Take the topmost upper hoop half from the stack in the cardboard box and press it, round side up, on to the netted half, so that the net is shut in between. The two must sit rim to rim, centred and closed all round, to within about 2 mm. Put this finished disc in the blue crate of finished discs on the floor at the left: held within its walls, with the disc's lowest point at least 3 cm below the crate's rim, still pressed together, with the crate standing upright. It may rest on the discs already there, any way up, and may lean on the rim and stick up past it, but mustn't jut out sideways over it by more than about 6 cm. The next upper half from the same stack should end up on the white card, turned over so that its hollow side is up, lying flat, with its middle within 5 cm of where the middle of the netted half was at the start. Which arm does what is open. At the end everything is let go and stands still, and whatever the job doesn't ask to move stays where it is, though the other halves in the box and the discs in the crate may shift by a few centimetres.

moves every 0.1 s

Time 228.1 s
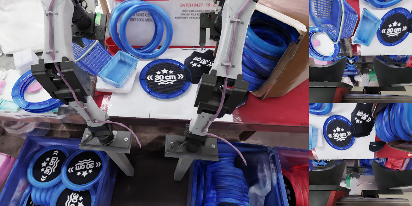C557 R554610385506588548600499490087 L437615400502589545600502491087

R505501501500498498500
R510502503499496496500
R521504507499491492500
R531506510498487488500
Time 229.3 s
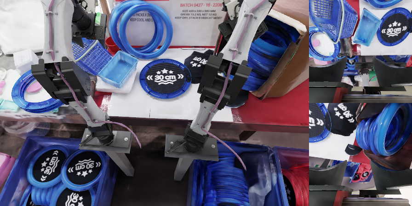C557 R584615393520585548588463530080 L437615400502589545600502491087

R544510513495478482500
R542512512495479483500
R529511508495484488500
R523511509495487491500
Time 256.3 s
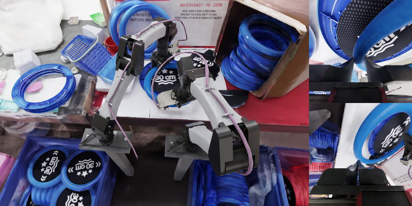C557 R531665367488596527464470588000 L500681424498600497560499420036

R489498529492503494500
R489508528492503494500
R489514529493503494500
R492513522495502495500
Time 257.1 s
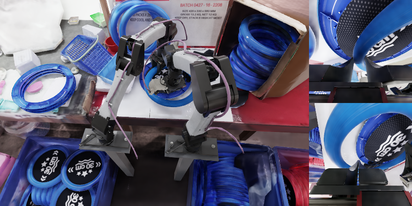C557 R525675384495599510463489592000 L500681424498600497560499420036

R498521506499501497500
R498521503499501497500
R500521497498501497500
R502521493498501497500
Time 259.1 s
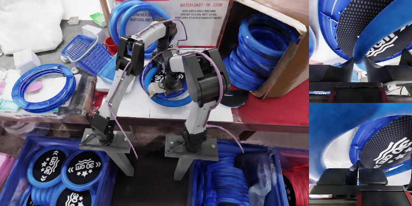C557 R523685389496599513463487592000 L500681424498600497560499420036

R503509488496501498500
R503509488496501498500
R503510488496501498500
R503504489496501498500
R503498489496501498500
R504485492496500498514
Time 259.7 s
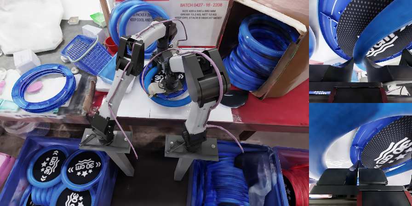C557 R524685387497599510463490592001 L500681424498600497560499420036

R505473495496499498507
R506460506499495499515 L499500501
R507452513500491499508 L497500502500498500490
R507463512501492499508 L497500502
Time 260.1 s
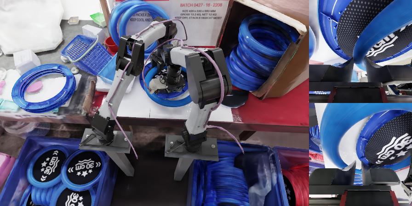C557 R526675386500600502459498591017 L500681424498600497560499420036

R504471510501492499500 L491501508501494500490
R504474505498492498500 L483502513501489500490
R503480505499494498500 L476503518501485500490
R502488507502496499500 L475504518501484500490
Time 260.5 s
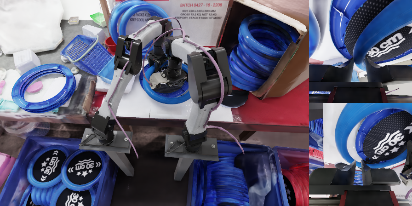C557 R526668388500600501454500589018 L495682428498600498568500426036

R503496502 L479503515501486500490
R503497500 L486502509500490500490
R503497500 L490501508500492500490
R504497500 L492501508500493500490
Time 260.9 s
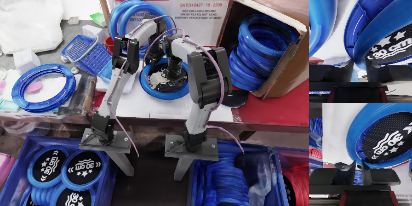C557 R526668388500600501452500588018 L491683432499600499575500433036

R503498500 L492502507500494500490
R503498501 L491502506500494500490
R501498500 L492501505500495500490
R501498500 L493500504500496500490
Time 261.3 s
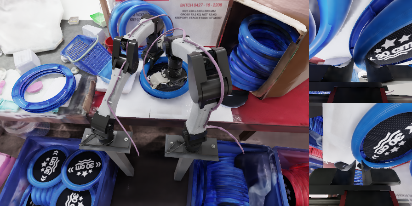C557 R527668388502600500452500588018 L488683434499600500577500437036

R500498500 L494501504500496500490
R500498501 L495502504500497500490
L496501503
R500498501 L496501501
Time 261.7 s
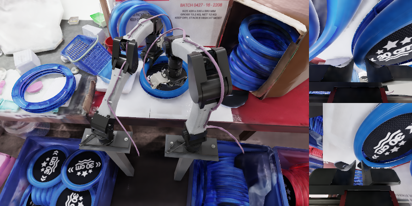C557 R527667388502600500452500588018 L488684435499600500578501438036

L497500500
L498500500
L498500500
L497500500
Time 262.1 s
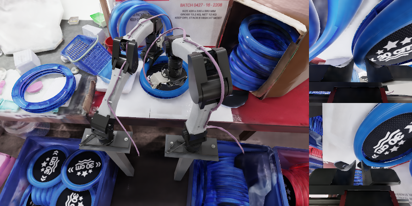C557 R527667388502600501452500588018 L488684436499600500578501438036

L497500499
L498500499
hold
hold
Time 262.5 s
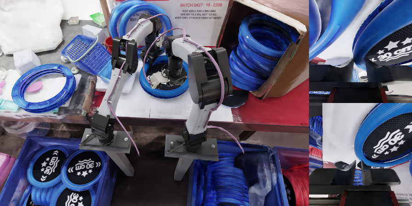C557 R527667388501600501452500588018 L487684436499600500579501439036

hold
R499505500 L499501499
R500510499 L498502500
R500516499 L497504500
R500521496 L496505501
R501524492496500499500 L495505500
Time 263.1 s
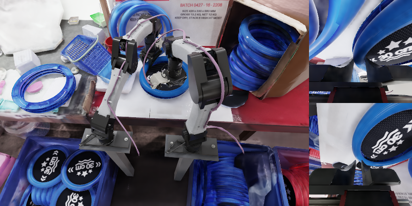C557 R527669389501600504452497588018 L486685435499600499580500440036

R502520492495500499500 L497503502
R501520492495500499500 L498504501
R501522493496500499500 L500503503
R501524492495500499500 L500504502
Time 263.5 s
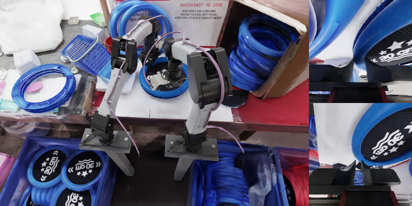C557 R526671389501600505452496588018 L485686435498600498580500440036

R502524491495500499500 L500503503
R502523491495500499500 L500503502
R502523491495500499500 L500503502
R502520491495500499500 L500502502
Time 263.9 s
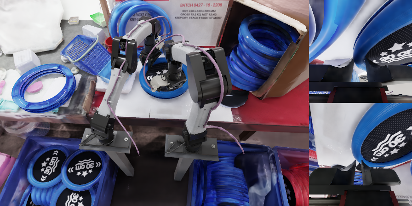C557 R527673389501600505452496588018 L485687435498600498580500440036

R502518491494500499500 L500501502
R501516491495500499500 L500501502
R501515492495500499500 L500501502
R501515492495500499500 L500501502
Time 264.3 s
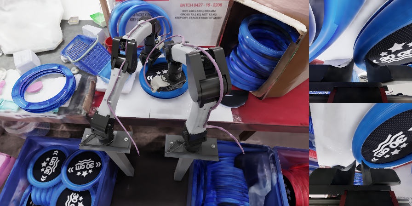C557 R527674389501600504452497588018 L485687435498600498580500440036

R501515492495500499500 L500501502
R501512493496500499500
R500506495
R499503498 L500501501
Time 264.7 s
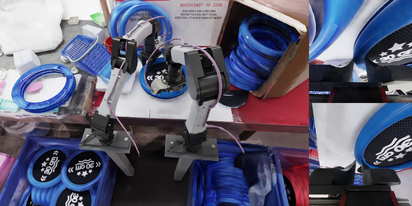C557 R527677387502600500452501588018 L485687435498600498580500440036

L500501501
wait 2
L500501501
L500501501
L500500502500501500515
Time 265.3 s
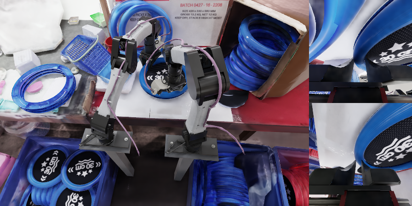C557 R527678387502600500452501588018 L485687435499600498580500440036

L500499501500501500515
L500493502500501500513
R500502500 L500487501
R500503500 L501489503
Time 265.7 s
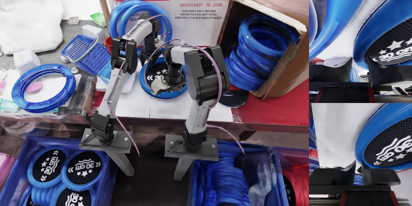C557 R527678387502600500452501588018 L486685435499600498580500440050

R500503500 L501494504
R500502499 L500499503
L500499502
L500500502501501500460
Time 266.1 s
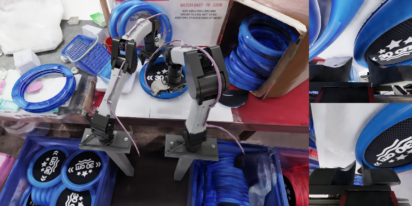C557 R527679387502600500452501588018 L486684435499600499580500440043

L500500502501501500460
L500500501500501500465
L499500500500501500465
L500500502501501500465
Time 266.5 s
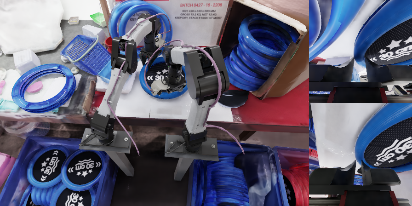C557 R527679387502600500452501588018 L486684435499600499580500440036

R500502498499500500500 L499505499499501500490
R500505495498500500500 L499510497498500501490
R500510491495500501500 L498520495496500502490
R500514487493500501500 L497530492494500502490
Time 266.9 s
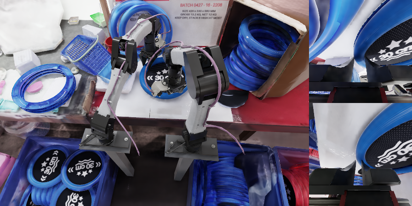C557 R527680386502600498452503588018 L486685435500600498580499440037

R500517485492500501500 L496538490492500503490
R499518482492500501500 L496543487491500504490
R499519481491500501500 L495540488492501505490
R499521479490500501500 L495545486490501505490
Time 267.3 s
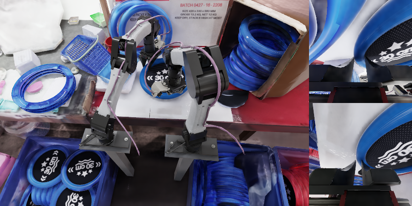C557 R527681386502600497452503588018 L486686435501600497580498440036

R500523477489500501500 L494550485489501506490
R500525475488500501500 L494554484489501506490
R500527474487500501500 L494556483488501506490
R500528473487500501500 L493559482487500506490
R500528472486501502500 L493561482487500506490
R500529470486501502500 L493564481487501507490
R499531469485500502500 L492567480486501507490
R499531468485500502500 L492568480486501507490
R499531468485500502500 L492568480486501507490
R499531468485500502500 L492568480486501507490
R499531468484500502500 L492568480486501507490
R499531468484500502500 L492568480486501507490
R499531469484500502500 L492568480486501507490
R499531468484500502500 L492568480486501507490
R499531468485500502500 L492568480486501507490
R499531469485500502500 L492568480486501507490
R499527472487500501500 L493559482488501507490
R499523476489500501500 L493549485490501506490
R499513486494500501500 L495531490494500505490
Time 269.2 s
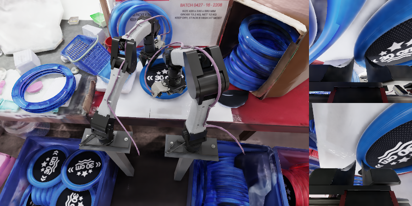C557 R527681386502600498452502588018 L486686435501600497580498440036

R500503496499500501500 L496513495497500503490
R500491501500500500500 L498505497499500503490
R500478504502500500500 L499497500501501502490
R507463507504503501509 L505498497501503502490
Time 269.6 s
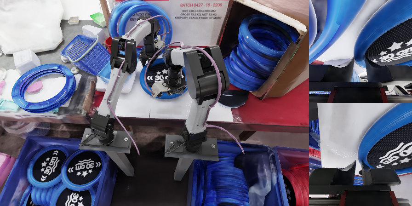C557 R528680384502600495452505588020 L486686435501600497580498440036

R513449514508506501509 L510498494501506502490
R526440517512511502520 L517499489501510502490
R537440515513515502515 L525499485501515502490
R545442512513517502523 L531499481500517502490
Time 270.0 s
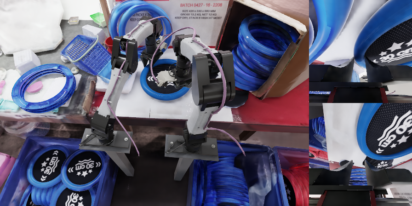C557 R537664386501600502465499594044 L489686434500600498576499435036

R547443511514517502515 L533499479500518501490
R547443510514517502522 L533499478500517500490
R546443509513517502514 L532499477499516500490
R548446510514519502514 L530499479499513499490
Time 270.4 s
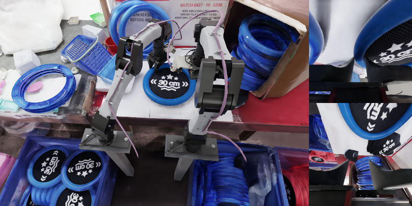C557 R555649388502599513489488599070 L496686430497600499564501423036

R550450511515521502506 L526499481499511499490
R552457511516524502500 L519498485499507498519
R553463510516527503500 L515497489500504498519
R555468510515529504500 L512497491499502495517
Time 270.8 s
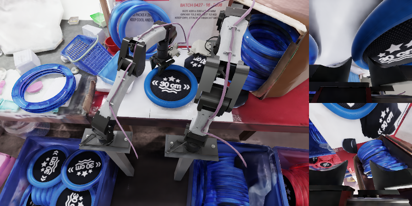C557 R573636390507596527517473595074 L500687427496600499559501419053

R556468512516531504500 L510493496499500492500
R556469516516531504500 L508492497494499485500
R555470517516530504500 L509493496490498477500
R553478523514527503500 L509494497487498472500
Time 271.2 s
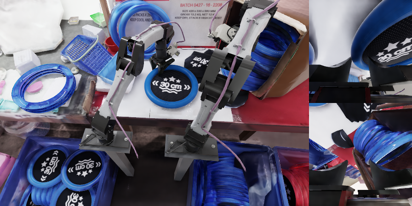C557 R593629394515592537546460579074 L501688426508599492559489420053

R551484527513524503500 L508495497486498471500
R539489525510518503500 L511496495487499473500
R529492519508514503500 L514500494489499476500
R515490511506508501500 L516503493490500480494
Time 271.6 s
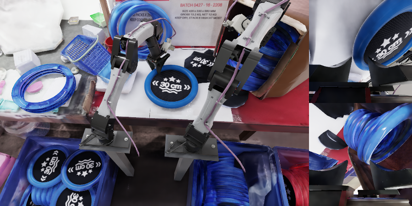C557 R606628400520589540561456566074 L501687427532593482557466425053

R507489506505504500500 L515505492491500484494
R504489503504502499500 L511505493494500489500
R504489503504502499500 L508501496497500493500
R504489503504501499500 L507501494497500496500
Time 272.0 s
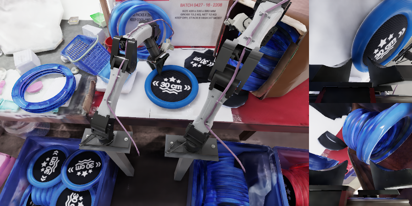C557 R606628401521589541563456564074 L503688426539589478555458428049

R503489503504501499500 L506501495497500497500
R503492502503501499500 L506501495497500497500
R501495501 L506501495498500497500
R501497501 L505501496
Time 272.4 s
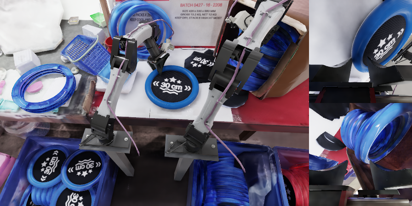C557 R607626402522588543563454562074 L503688426541588477554456428048

R500498500 L503502496
L501502497
L501502497
L501502497
L501502497
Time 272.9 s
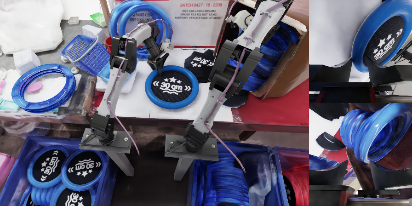C557 R607626402522587543563453562074 L503688426542588477554455429048

L501502497499501501460
L501502497499501501460
L501501498500501500465
L501501499500500500465
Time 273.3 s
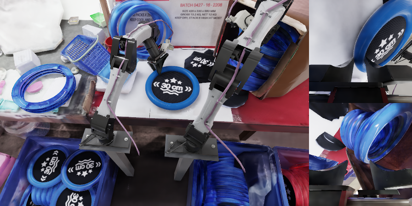C557 R607626402522587543563453562074 L503688426542587476554455429036

L501500498500500500465
hold
hold
hold
